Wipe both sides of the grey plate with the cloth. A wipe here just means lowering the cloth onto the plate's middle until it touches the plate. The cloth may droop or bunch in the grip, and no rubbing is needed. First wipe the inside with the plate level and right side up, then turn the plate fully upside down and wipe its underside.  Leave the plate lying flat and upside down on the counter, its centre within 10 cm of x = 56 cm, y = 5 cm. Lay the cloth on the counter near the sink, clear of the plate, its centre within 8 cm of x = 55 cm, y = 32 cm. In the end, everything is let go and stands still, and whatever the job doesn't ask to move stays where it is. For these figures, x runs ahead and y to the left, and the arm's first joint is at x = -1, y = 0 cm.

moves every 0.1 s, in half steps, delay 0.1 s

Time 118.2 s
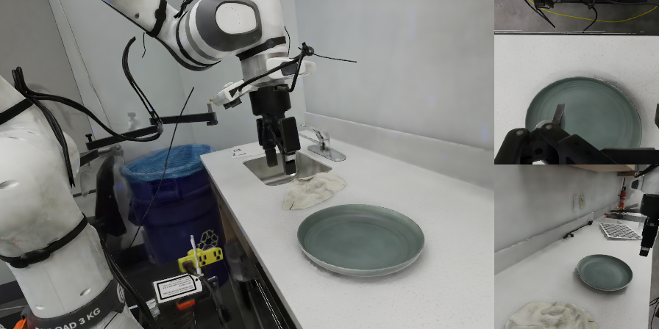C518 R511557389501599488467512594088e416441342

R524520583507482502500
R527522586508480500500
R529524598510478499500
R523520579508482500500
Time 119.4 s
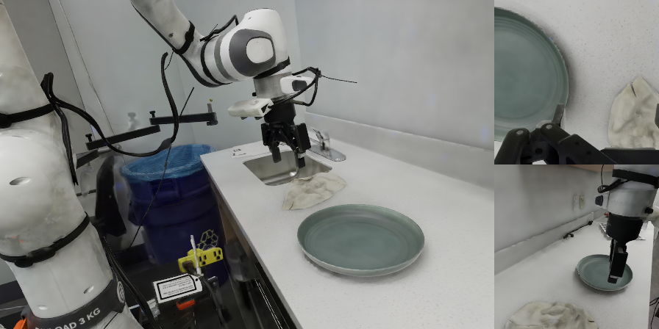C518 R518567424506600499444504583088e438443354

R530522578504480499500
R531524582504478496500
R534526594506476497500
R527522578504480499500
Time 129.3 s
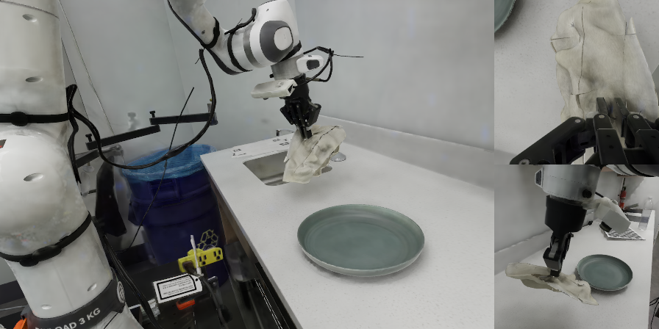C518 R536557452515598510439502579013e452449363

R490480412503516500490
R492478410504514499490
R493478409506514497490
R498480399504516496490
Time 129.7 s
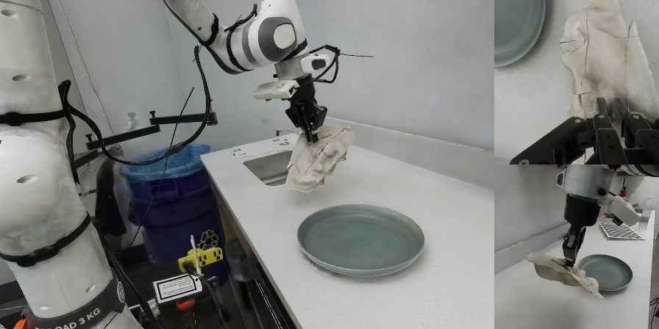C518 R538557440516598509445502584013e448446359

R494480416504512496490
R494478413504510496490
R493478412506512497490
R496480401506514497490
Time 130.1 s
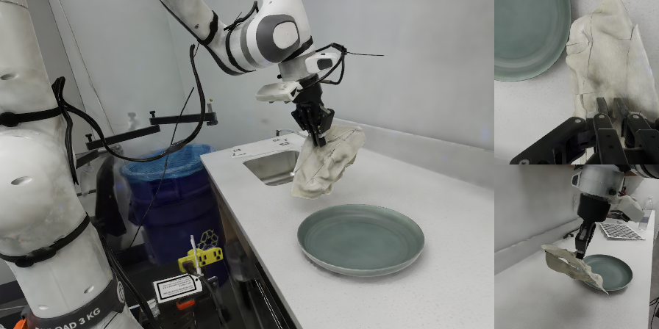C518 R540557429518598508451502587013e444445355

R494480419506510497490
R496480415504510496490
R496480415504512496490
R499480404504514496490
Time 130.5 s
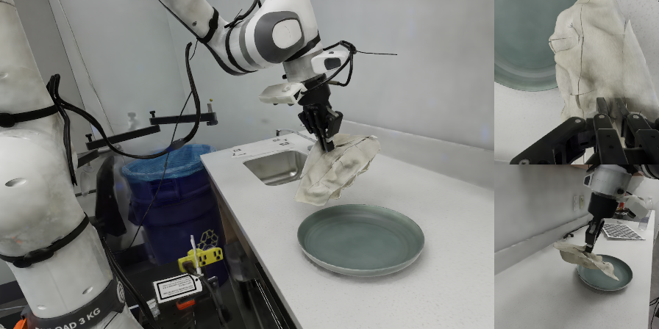C518 R542557417519598507457502590013e441443352

R495480423506510497490
R495486420506510497490
R495492418507510496490
R495496420506510497490
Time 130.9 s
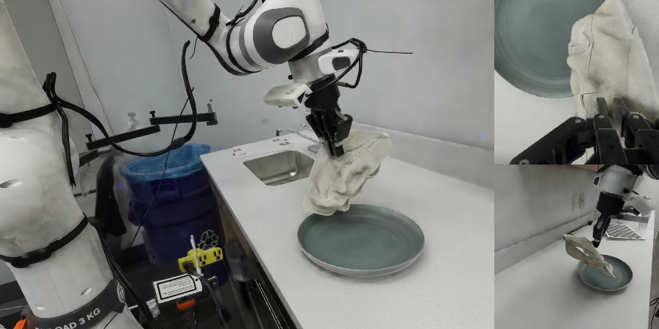C518 R545557405520598506463502593013e438442349

R495512418506512497490
R497526419504512499490
R493522442504508499490
R492538456503506500490
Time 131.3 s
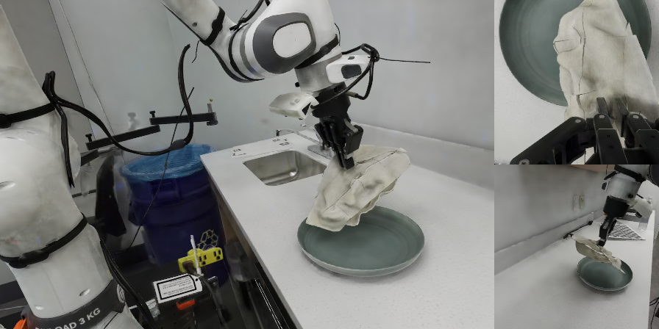C518 R546562393520598505468502595013e438442348

R493554469
R495554480504502502490
R497568484503502503490
R499576490501500504490
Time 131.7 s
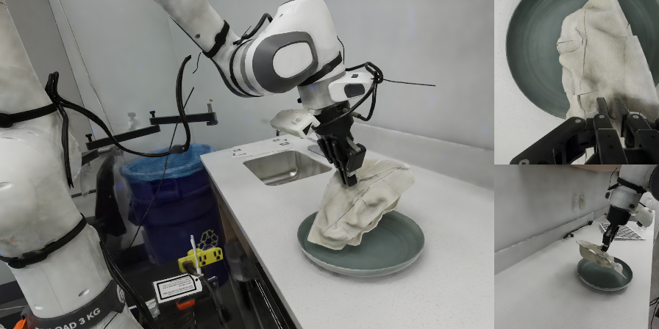C518 R545570390519598505470501595013e442443348

R502578493
R502586496501500504490
R503584494500500506490
R503578492
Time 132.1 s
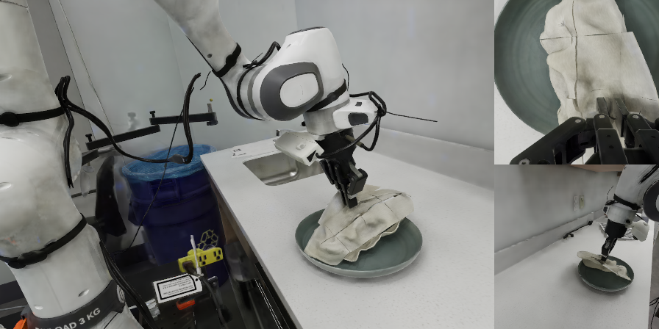C518 R544583390516599505470500595013e450446351

R507558493
R510546493
R512534495499500501490
R512528495
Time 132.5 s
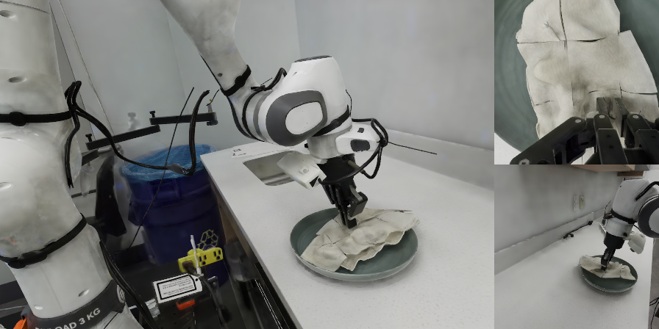C518 R543593390514599505470500595013e458449353

R511522498
R510520496
R509516498
R509514498
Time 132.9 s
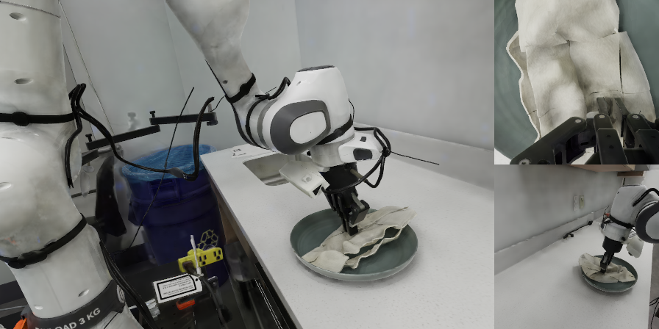C518 R544596390514599504469500595013e461451354

R506516497
R506520497499502501490
R506520497
R504518496
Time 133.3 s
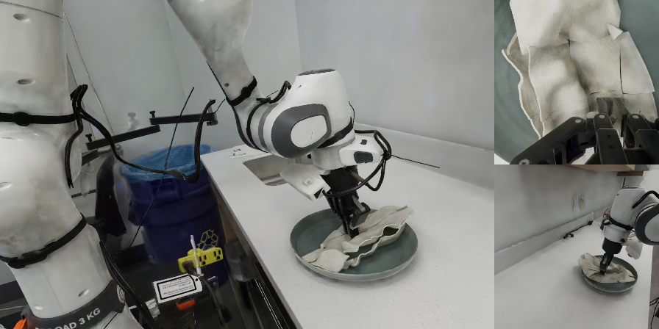C518 R544597390514599504469500595013e462451354

R504516496
R504514496
R504514496
R503514497
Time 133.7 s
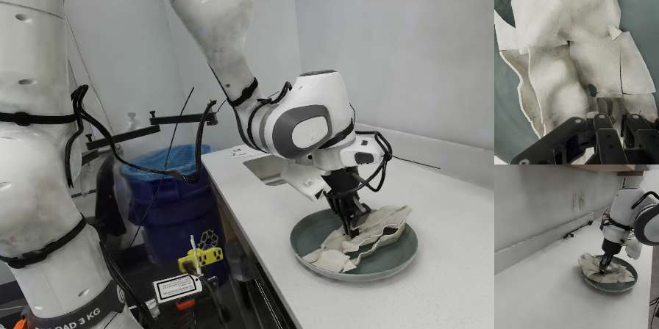C518 R544598390514599504469500595013e462451354

R502514496
R502514496
R502514496
R502514496
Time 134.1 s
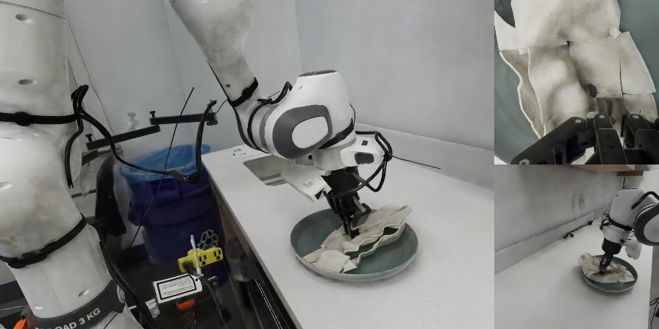C518 R544598390514599504469500595013e462452354

R502514496
R502514496
R502514496
R502512496
R502512496
R502512496
R502512496
R502512496
R502512496
R502512496
R502512496
R502512496
R502512496
R502512496
R502512496
R502512496
R503512497
R503512497
R502512496
R503484497
R504456496501504499490
R502408496502504496490
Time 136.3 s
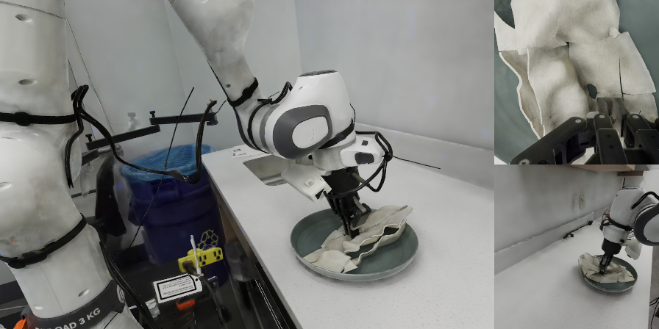C518 R545597390514599505469500595013e461451354

R499364493502504493490
R492330494502504493490
R486358494503504494490
R479354495503502494490
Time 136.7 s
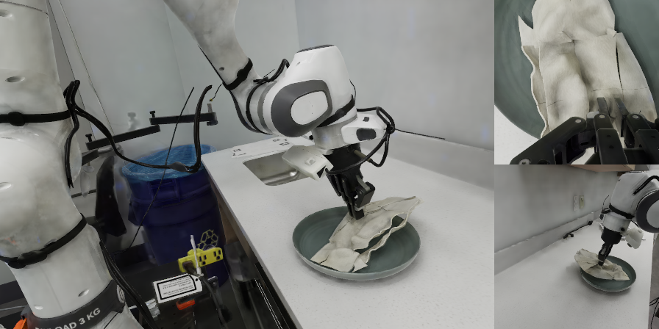C518 R548581390519598505469501595013e452447351

R470368506
R465372518503500497490
R460386545
R459400567
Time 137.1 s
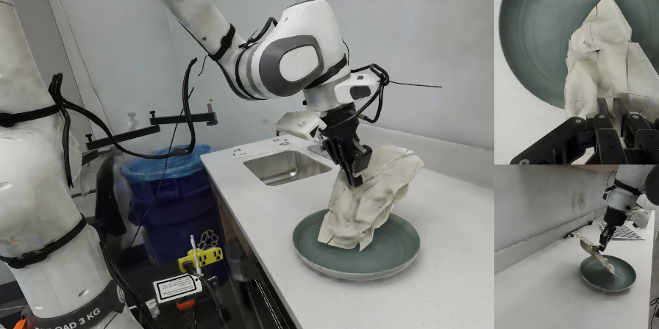C518 R547565393522597506469502595013e441443348

R459430586
R462456594503504503490
R466474590501506504490
R469486588501506504490
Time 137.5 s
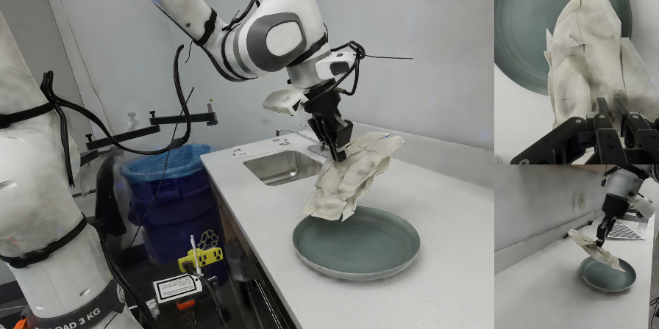C518 R542557406523597508468500595012e436442349

R475494588498506504490
R479500590498504504490
R487500569497504506490
R488500570497504506490
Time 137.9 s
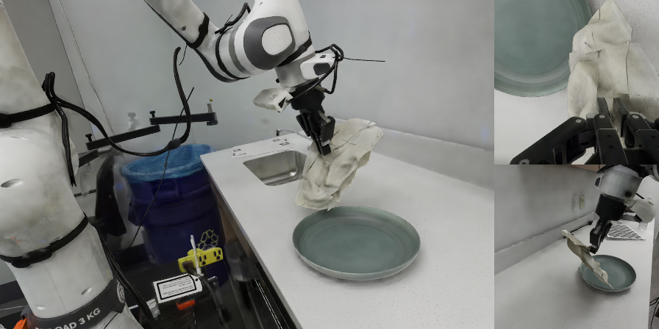C518 R538558420522597508468499595012e438443351

R489498575497504506490
R486498586496504504490
R487496572497504503490
R485498576497504503490
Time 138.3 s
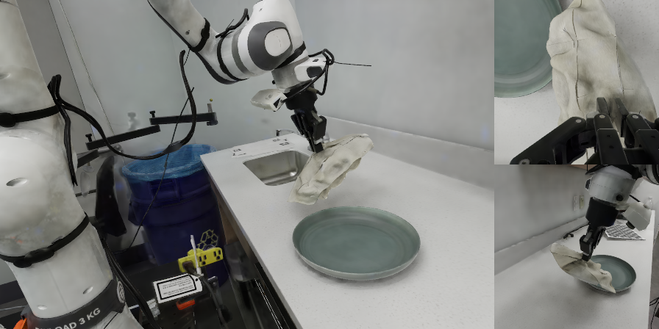C518 R536559431521597508468499595012e442444355

R486498577497504506490
R485498587497506506490
R488496570496504504490
R488504573497504503490
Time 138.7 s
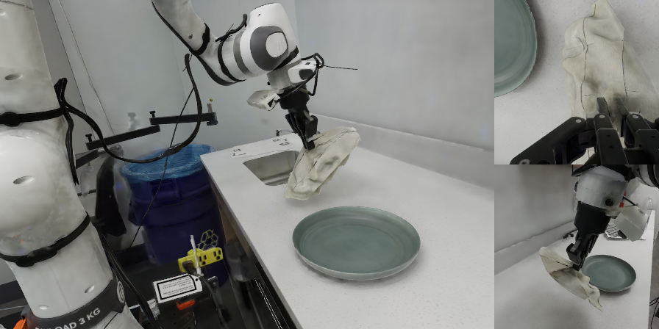C518 R534560442520598508468499595012e447446359

R489512575496504504490
R488514573496506504490
R488530573497504506490
R489544572497504506490
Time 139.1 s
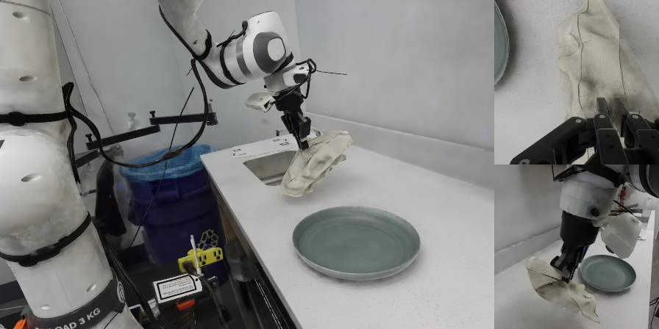C518 R531564453519598507468499595012e452449364

R493540555496504504490
R498552542496504504490
R500564533496504504490
R503558524498504504490
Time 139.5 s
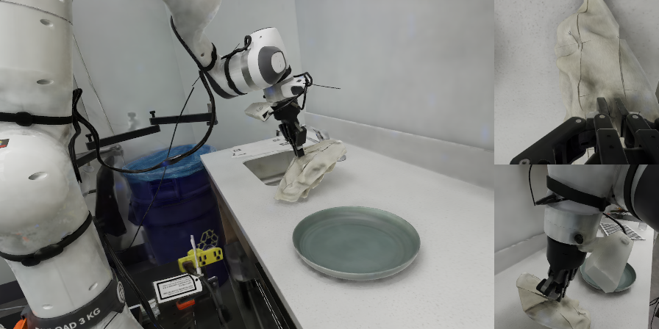C518 R529573459516599505468500595012e458454369

R506568519
R508570515501504501490
R509568510
R508552509500504500490
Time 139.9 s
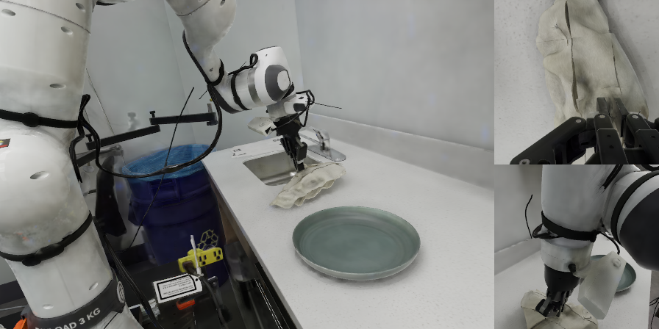C518 R529585460514599505468500595012e463459373

R509540510
R509530510
R511522509
R510518508499504499490
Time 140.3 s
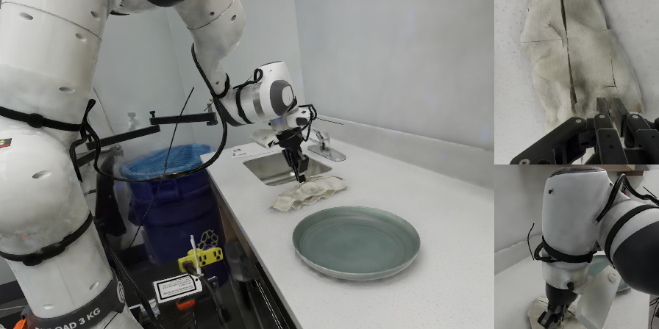C518 R529593461513599504468500595012e466462376

R510514508
R510506508
R510506508
R508506506
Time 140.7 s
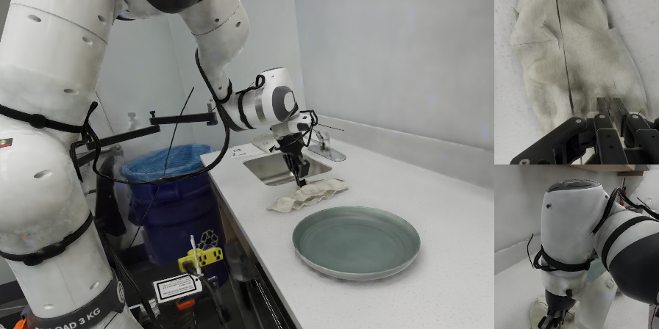C518 R529596461512599504468500595012e468464377

R507510505
R507512505
R507512502
R507510502
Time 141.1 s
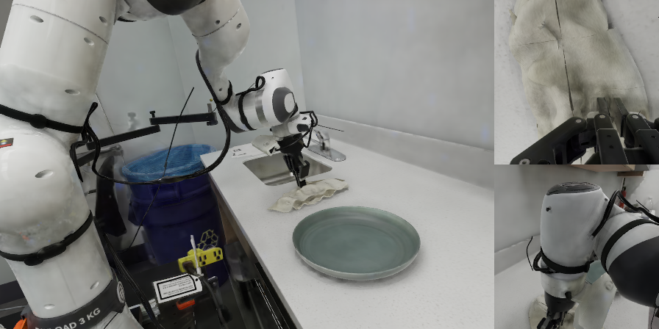C518 R529597461513599504468500595012e468465378

R507508502
R507506502
R506506500
R506506500
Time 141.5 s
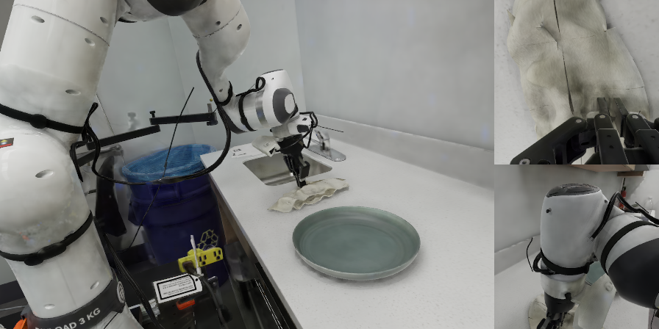C518 R529597461513599504469500595012e468465378

R506506500
R503504500
hold
hold
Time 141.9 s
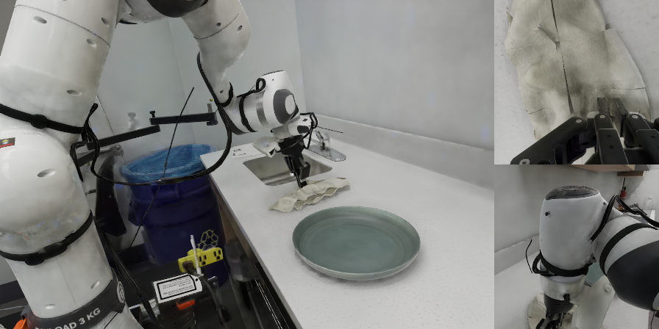C518 R530598461513599504470501595012e468465379

hold
R501494501
R500494500
R500494500
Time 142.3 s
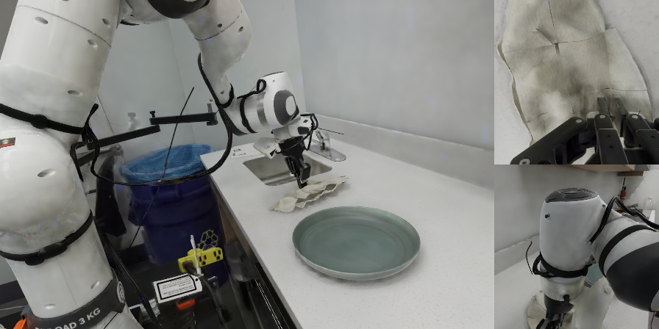C518 R530598461513599504470501595012e468466379

R500494500
R500494500
R500494500
R499496499
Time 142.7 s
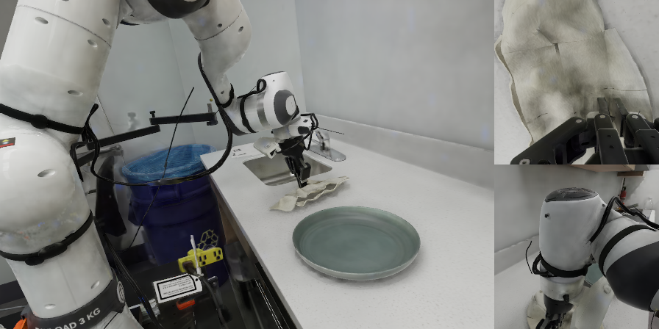C518 R530598462513599504470501595012e468466379

R499496499
R499496499
R499496499
R499496499
R499496499
R499496499
R499496499
R499496499
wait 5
R496500498
R496500498
R496500498500500503540
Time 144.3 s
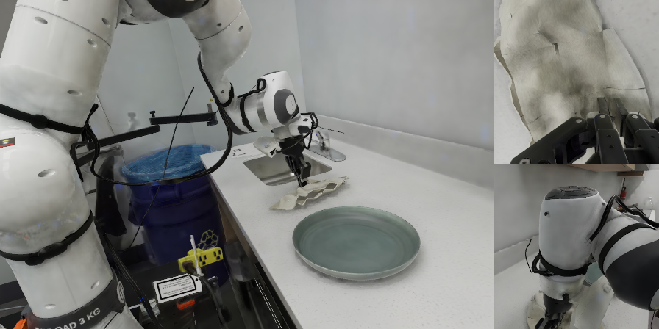C518 R530598462514599504470500595012e468466379

R496500498500500503540
R497500497500500503540
R497500497500500503534
R499500496500500503525
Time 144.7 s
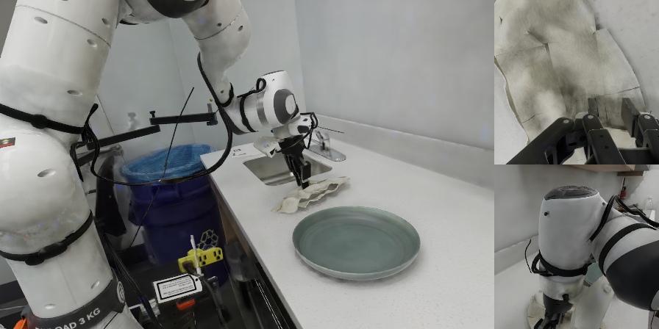C518 R530598462514599504470500595038e468466379

R497500497500500503516
R497500497501500501508
hold
hold
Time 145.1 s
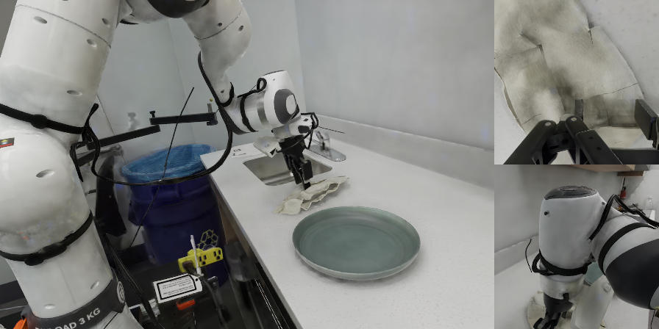C518 R530598461513599504470500595055e469465378

hold
hold
hold
hold
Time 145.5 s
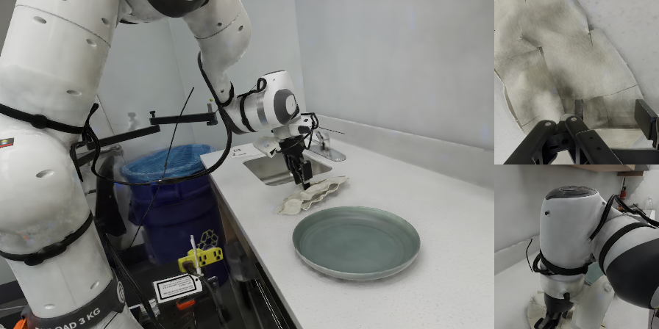C518 R530598461513599504470500595055e468465378

hold
R501472501497500497500
R500444500496500496500
R499398499490500492500
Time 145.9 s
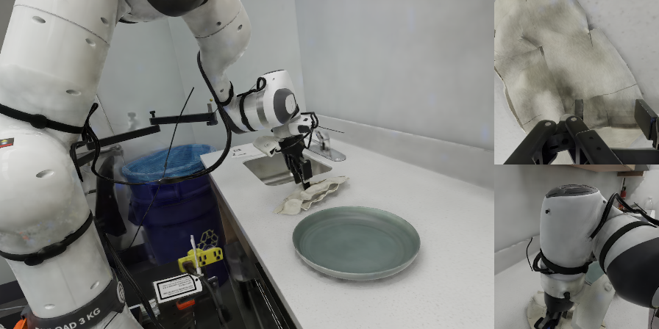C518 R530596462513599504470500595055e467463377

R495364494486500491500
R490360477482500489500
R488368463479500486500
R486412437477500486495
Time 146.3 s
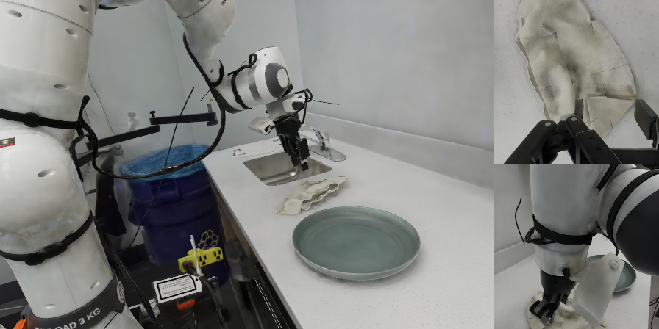C518 R529576460518598498469507595055e460457373

R487452414475500485495
R493482415478500485500
R499504406480502483495
R499512404480504483495
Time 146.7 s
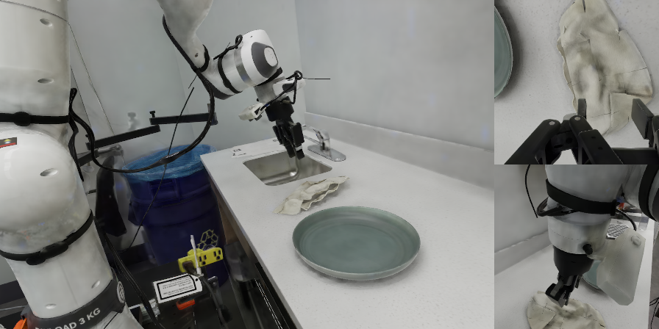C518 R527571449523597489468518593049e453451369

R498514399480504481500
R498508421484502482500
R501510424485502484500
R502514425488502484500
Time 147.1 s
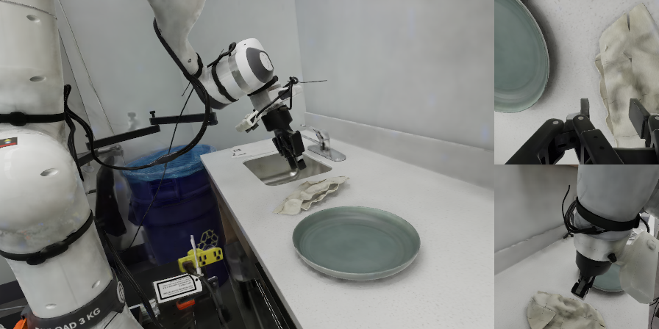C518 R525574436527594480469528591045e450449366

R506518424488502484500
R509516438491502484500
R511516455495500486495
R513516469499500487495
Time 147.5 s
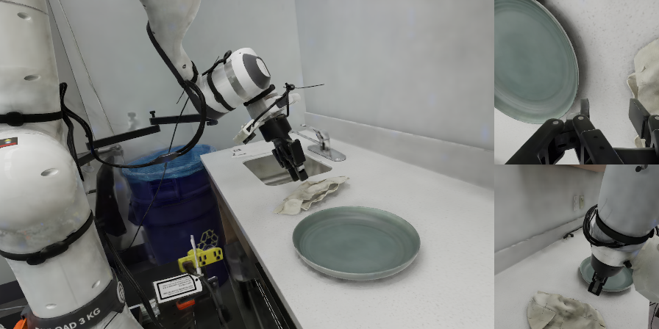C518 R525578424531591473470536588044e448448364

R515516478501500489500
R516514482502500490500
R518512487503500492500
R517506495503500492500
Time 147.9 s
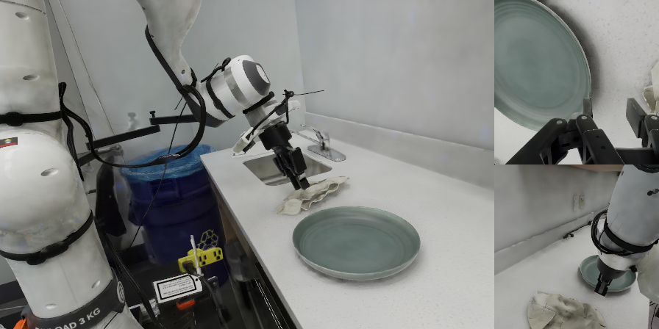C518 R524581419532590472470538588040e448448363

R520506498503500492500
R520506498505500490500
R521510500505500490500
R521512497503500492500
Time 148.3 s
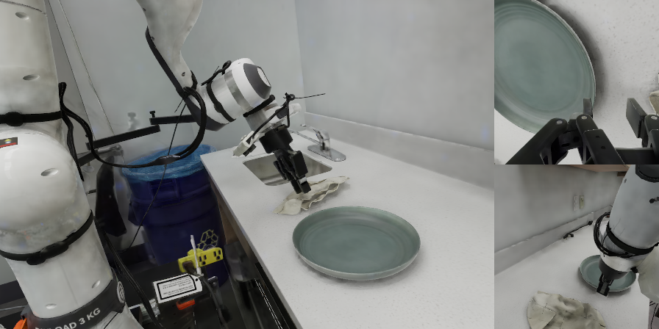C518 R525582418533590472470538588040e448448363

R520508501505502493500
R520506507505502493500
R519502509505500493500
R519502512505500493500
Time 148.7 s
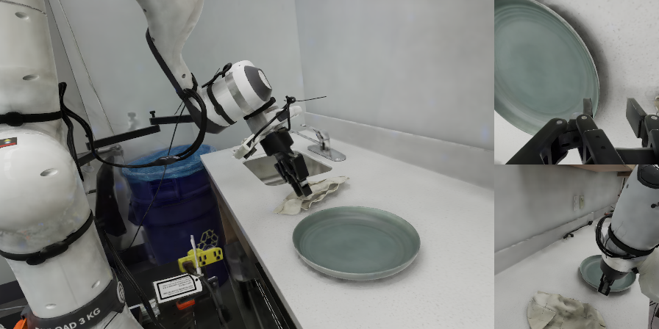C518 R525583416533590472471538588040e448448363

R519502512505500493500
R519502512505500493500
R517502509503500494500
R511504506
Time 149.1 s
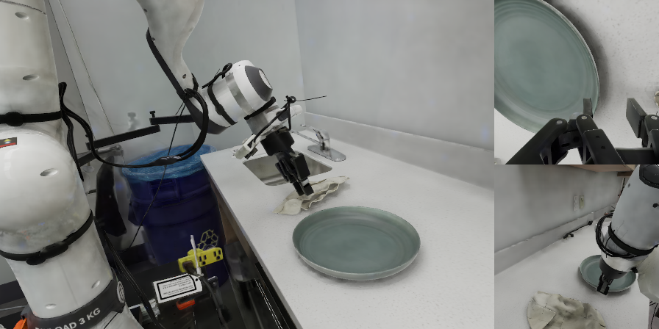C518 R526583417535590473472537588040e448448362

R505506506
R503506506
R501504507
R503502506
